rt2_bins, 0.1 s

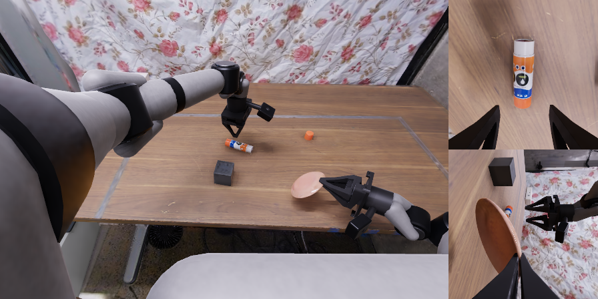R 387 -185 110, 54 83 -14, 9 11 99, 2. L 606 20 90, 2 -6 -100, -94 35 -4, 46. Base. Camera 63 61 561, 69 0 -72, 0 -100 0

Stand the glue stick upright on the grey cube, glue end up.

0 125 125 124 130 126 127 255 129 127 126 131 128 126 113 128 128 128
